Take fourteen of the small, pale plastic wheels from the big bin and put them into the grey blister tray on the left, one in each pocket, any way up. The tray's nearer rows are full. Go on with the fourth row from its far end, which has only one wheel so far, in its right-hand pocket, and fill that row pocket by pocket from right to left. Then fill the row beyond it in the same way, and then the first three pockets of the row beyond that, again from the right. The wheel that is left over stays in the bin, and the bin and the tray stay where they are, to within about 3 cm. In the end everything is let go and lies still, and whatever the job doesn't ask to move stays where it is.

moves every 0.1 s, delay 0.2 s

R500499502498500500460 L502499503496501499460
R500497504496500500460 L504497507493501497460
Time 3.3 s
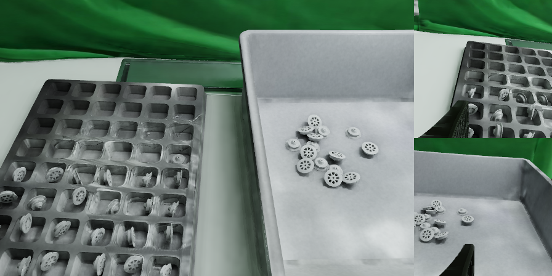C547 R587585292504517598600492497100 L437583296506523597599487497100

R500493508492500500463 L510493514487503493469
R500489512489500500483 L515489520483504490488
R499487516488500501494 L521488524482505486500
R499489517487500501500 L524489526482504484500
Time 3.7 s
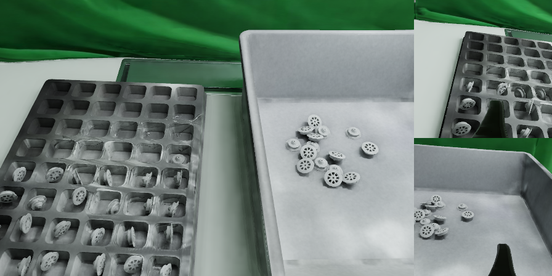C547 R587584294504523597600492497052 L438582298508532594599484497056

R498491519486499501500 L527490526482503481500
R498492520485499500500 L529491526482502480500
R497494521485499500500 L530492525483501479500
R497495522486498501500 L531493524484500479500
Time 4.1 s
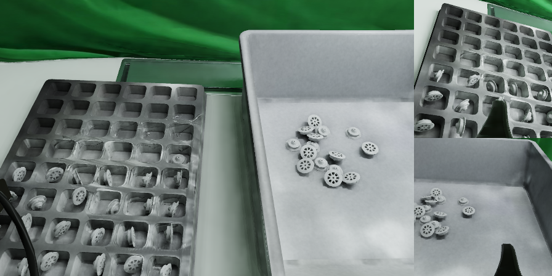C547 R586579299504536593600493499049 L445578306519548585595468498055

R496497523486498500500 L531493523484499479500
R496497524485498500500 L532494522484499479500
R496499525485498500500 L532494521484498479500
R495500525485498500500 L532495520484498479500
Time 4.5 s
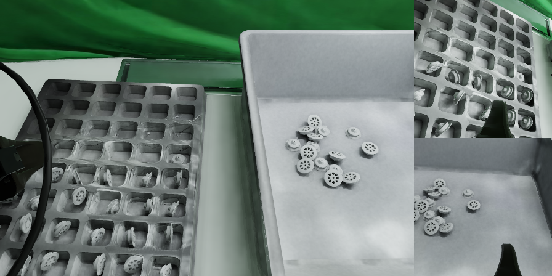C547 R585577307502550587600494502049 L454576314530558576585448506055

R494503525486497499500 L532495519484497479500
R494504524486497499500 L532495519484497479500
R494505524486497499500 L533496518484497479500
R494506525485497499500 L533496517484497479500
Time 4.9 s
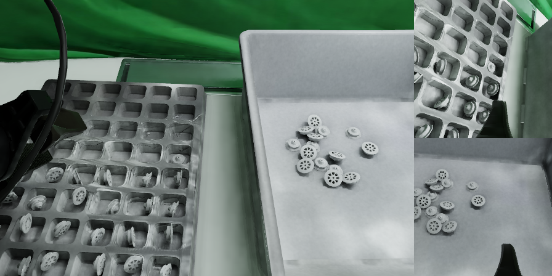C547 R584576315500562578600494505049 L463575321541562567572433519055

R493508525485497499500 L534496517484498479500
R492509525485497499500 L534496517483498479500
R492511524485497499500 L535496516483498480500
R492510524486498499500 L535496515483498480500
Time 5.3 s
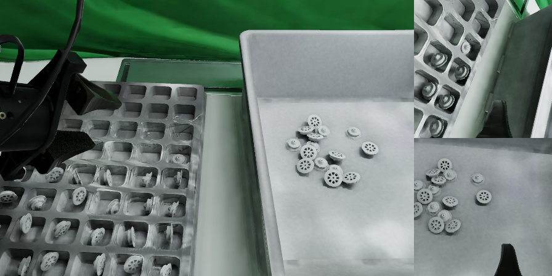C547 R582578324498574567599495508049 L473574328552563557554424535055

R492512525485498499500 L535496515483498480500
R492513526485498499500 L536496515483498480500
R492515527485497498500 L537497516483498480500
R492516527485497498500 L538497516482499480500
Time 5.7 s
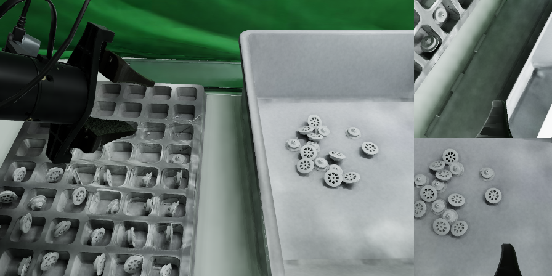C547 R579581333497584555599496512049 L483574333563561548536422551055

R492519527485497498500 L539498515482500480500
R492520527485498498500 L541498514482500480500
R492523527486498498500 L543499514482501480500
R492525526486498498500 L544499515481501480500
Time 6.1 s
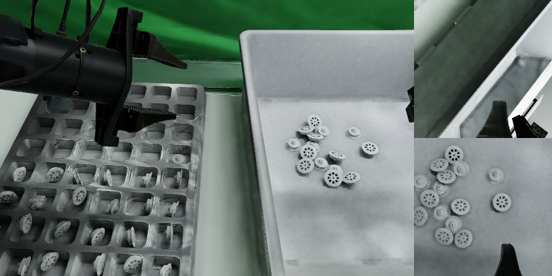C547 R576586343496591541599497515049 L494574340573555540519427566055

R494527522487498498500 L545501514482502481500
R496526517488498498500 L543502512484503484500
R497522512490499498500 L538502509487503486500
R498518507493499498500 L532501506490503489500
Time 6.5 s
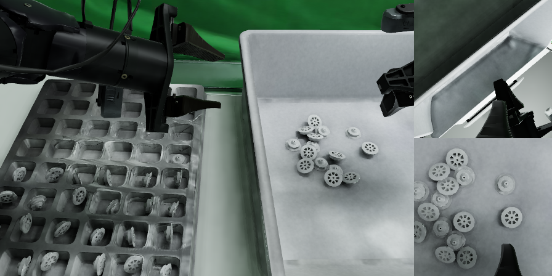C547 R573593353496596528598499518049 L506575346583547531505439579055

R499515504494499499500 L527501504493504492500
R501512502495499499500 L523500503495504494500
R501510502496499499500 L519500501496503495500
R500508501497499499500 L516499500497503495500
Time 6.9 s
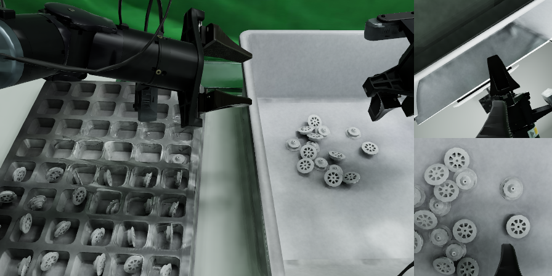C547 R572599356497598522598499518049 L515578349587542525501447585055

R500507500497499499500 L513498499497503496500
R501506499 L512498499498503497500
R501507499 L512499498499503497500
R501507499 L513500498499503498500
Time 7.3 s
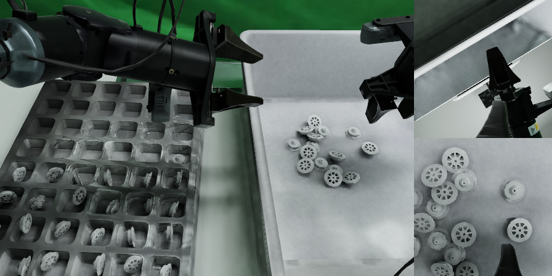C547 R572601356497598520598499519049 L519578350589540523501449586055

R501507500497499499500 L514500498499503498500
R501506500 L511499498499503498500
R501505499 L508498498500502498500
R500503498 L505498498
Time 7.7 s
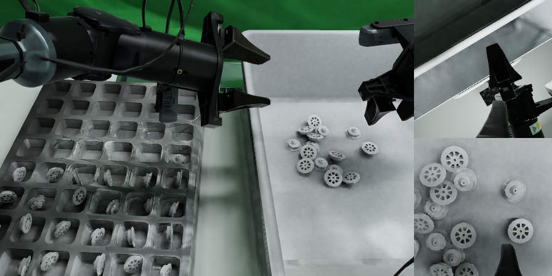C547 R572602357497598519598499519049 L521579350589540521502450586055

R501503498 L505497497
R501503498 L505498497
R501503499 L505498497
R501503498 L505498497
R501503498 L505498497
R501502498 L505498497
R501503498 L504498498
R501503498 L503499498
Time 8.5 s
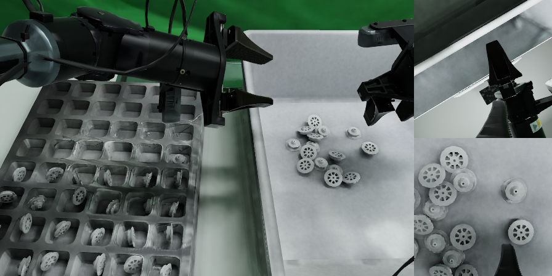C547 R572603357497598518598499519049 L522579350589539521502450587055

R501502498 L503499498
R501503498 L503499498
R501503498 L503499498
R501503498 L503499498
R501503498 L503499498
R501503498 L502499498
R501502499 L501498499
hold
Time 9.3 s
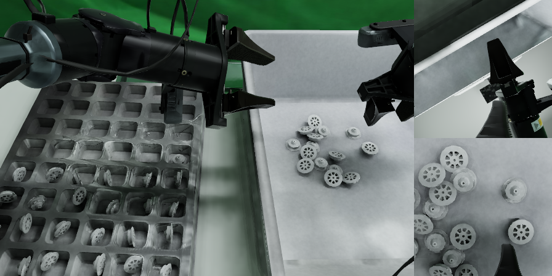C547 R572603357497598518598499519049 L523579350590539520502450587055

hold
hold
hold
hold
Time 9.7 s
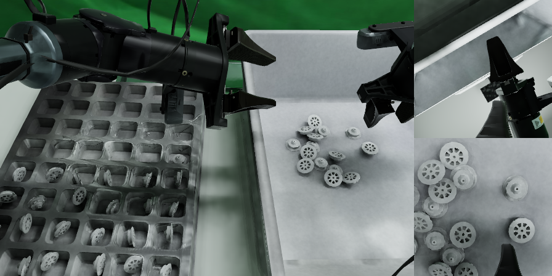C547 R572603356497599517598499519049 L523579350590539520502450587055

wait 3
R500515499497500499492
R499526499495500499492
R499532499493500499500
R499523500496501500500
R499519501497501500500
R499515502498501500500
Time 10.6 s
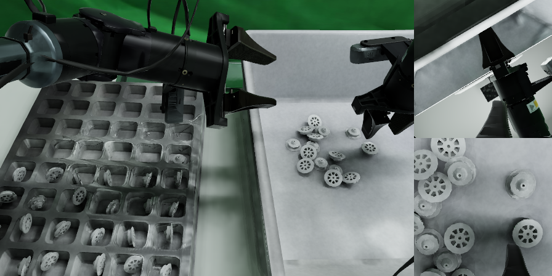C547 R572611356499599510598499520041 L523579350590539520502450587055

R499516502498501500500
R499514503498501500500
R499511503
R499509503500500500500
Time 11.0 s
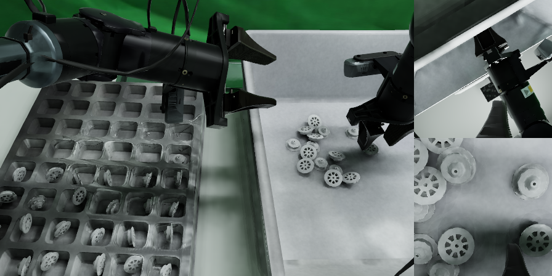C547 R573616355499600505598500520041 L523579350590539520502450587055

R499508503500500500500
R499509503500501501500
R499509503500501501500
R499505503
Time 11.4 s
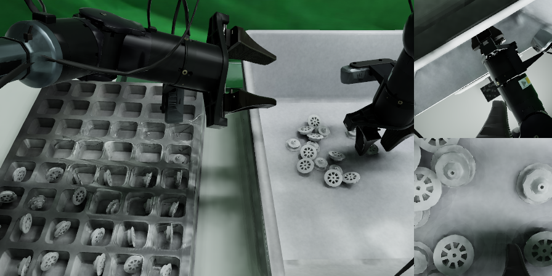C547 R573620355499600503598500520041 L523579350590539520502450587055

R498502504
R498500504
R498500504
R498500503
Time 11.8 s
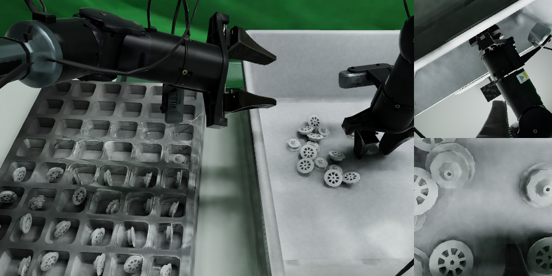C547 R573621355499600502598500520041 L523579350590539520502450587055

R498500503
R498500503
R498500503
R498500503
R498500503
R498500501
hold
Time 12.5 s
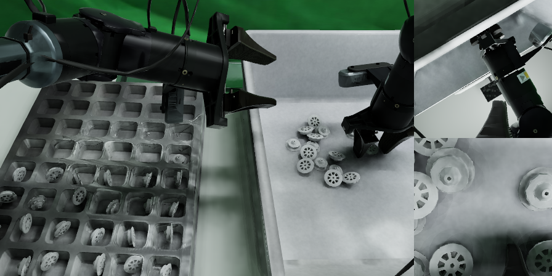C547 R572621355499600503598500520041 L523579350590539520502450587055

hold
hold
R499500500500500500466
R499500500499500500466
R499500500499500500481
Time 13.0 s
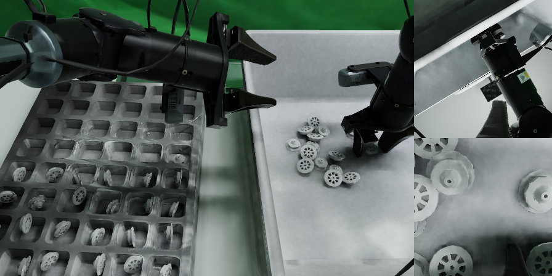C547 R572621356499600503598500520034 L523579350590539520502450587055

R500500500499500500481
R500500499499501500481
hold
hold
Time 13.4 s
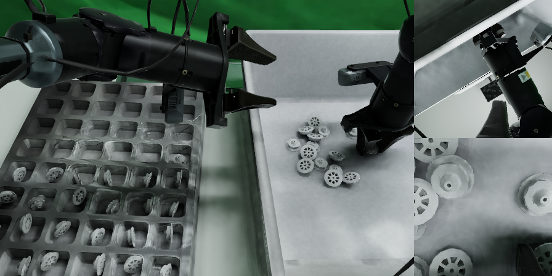C547 R572621356499600504598500520026 L523579350590539520502450587055

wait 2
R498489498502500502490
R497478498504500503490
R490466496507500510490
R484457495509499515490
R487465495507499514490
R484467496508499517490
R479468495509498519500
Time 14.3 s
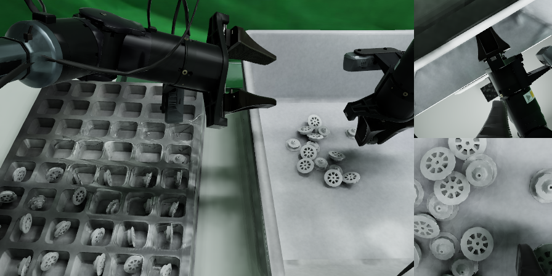C547 R568612355489599509598509520018 L523579350590539520502450587055

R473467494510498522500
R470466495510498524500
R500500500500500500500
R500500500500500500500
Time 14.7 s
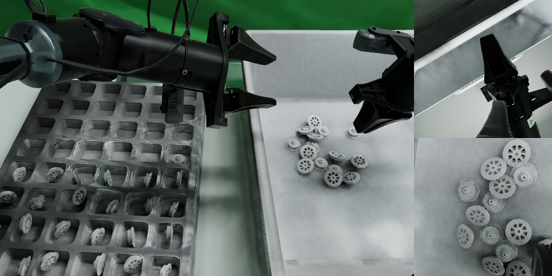C547 R561603353468593516593528523004 L523579350590539520502450587055

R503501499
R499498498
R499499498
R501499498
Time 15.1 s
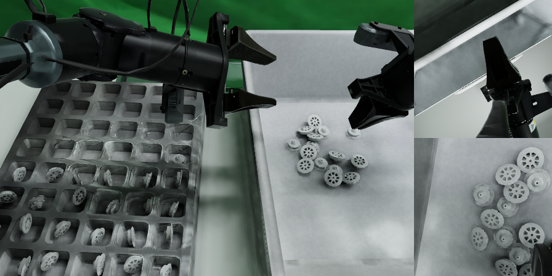C547 R559602353465592517592531523004 L523579350590539520502450587055

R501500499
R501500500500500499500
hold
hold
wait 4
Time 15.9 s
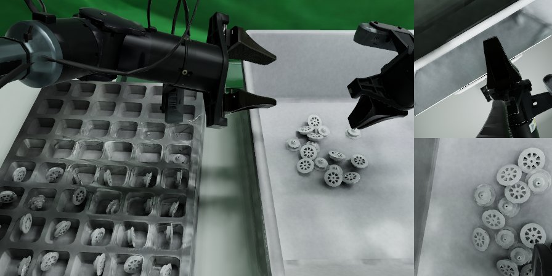C547 R559602353465592517592531522004 L523579350590539520502450587055

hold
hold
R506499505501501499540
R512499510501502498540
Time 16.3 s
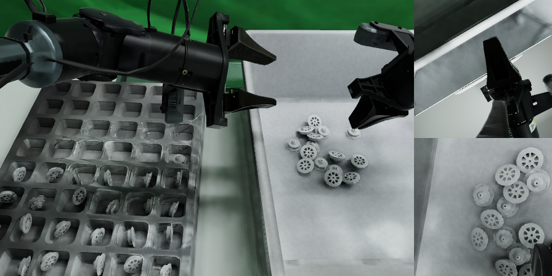C547 R560602353465592517593531522004 L523579350590539520502450587055

R516505516501502492530
R519512519499501486510
R518517519498501481500
R515518516498500481500
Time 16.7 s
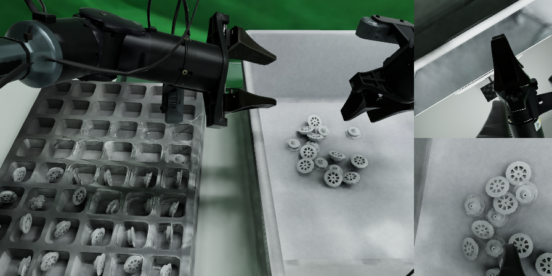C547 R562602358470593520594526522046 L523579350590539520502450587055

R509514510498500486500
R507513507498500491500
R505512506498500494500
R505512505498501495500
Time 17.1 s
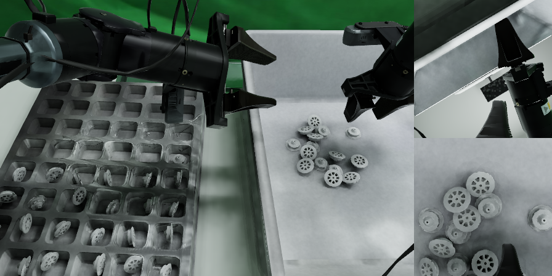C547 R566607362488598518597508522047 L523579350590539520502450587055

R504511504498501495500
R503509503498501496500
R502509503499500496500
R502509503499500497500
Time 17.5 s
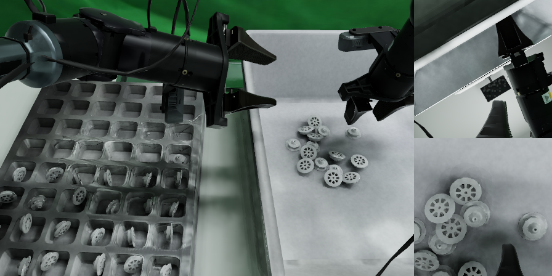C547 R568610364493598516598503522047 L523579350590539520502450587055

R503508503499500497500
R502505502
R501503501
hold
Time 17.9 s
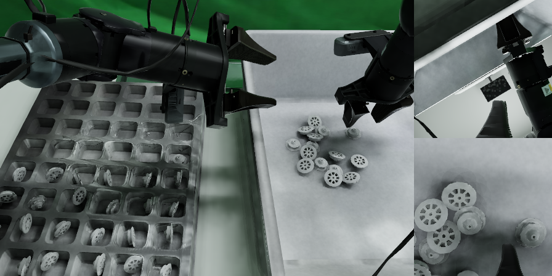C547 R569613366496599515598500522047 L523579350590539520502450587055

hold
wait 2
R500507500498500500485
R500512500498500500485
R499514500498500500493
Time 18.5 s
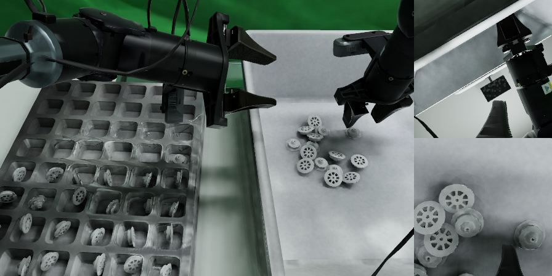C547 R569613366497599515598499522044 L523579350590539520502450587055

R499513500
R499512501498500500500
R499511501
R499511502
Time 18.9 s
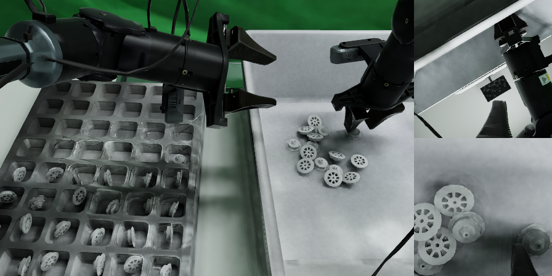C547 R569617366497599513598500522033 L523579350590539520502450587055

R499509502499500500500
R499507503
R499504503
R500501502
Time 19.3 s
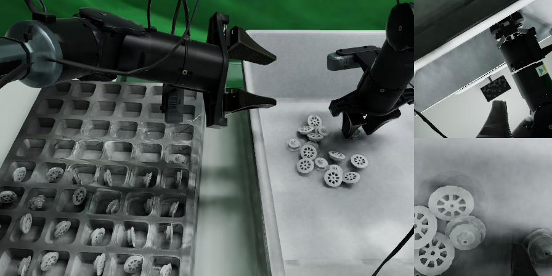C547 R569621366498599510598500522033 L523579350590539520502450587055

hold
hold
R499500502501500500474
R499500502501500500474
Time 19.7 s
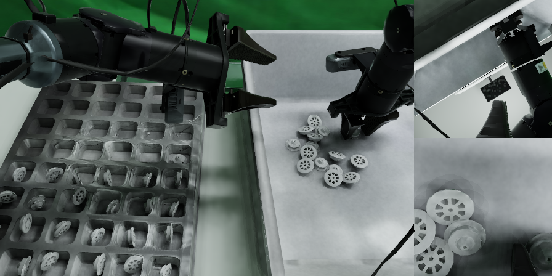C547 R569621366498599510598500522033 L523579350590539520502450587055

R499500502501501501487
R499500502501500501489
R499500502501500500489
R499500502501500500489
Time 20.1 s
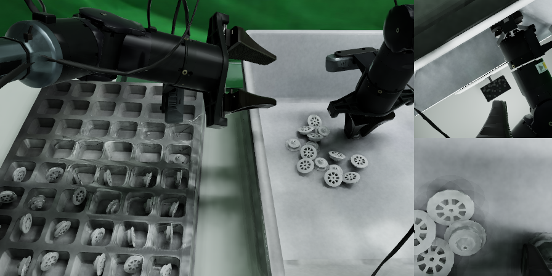C547 R569621366498599510598500522019 L523579350590539520502450587055

R499500502
R499500502
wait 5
R499489499502500502490
R498478496503500504490
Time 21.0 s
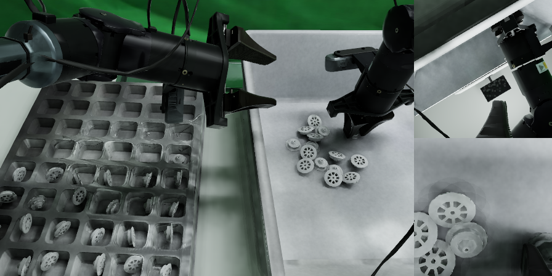C547 R568621366498599511598500522019 L523579350590539520502450587055

R493466492505499510490
R487457489506498516490
R489463490505499515490
R485466488505498518490
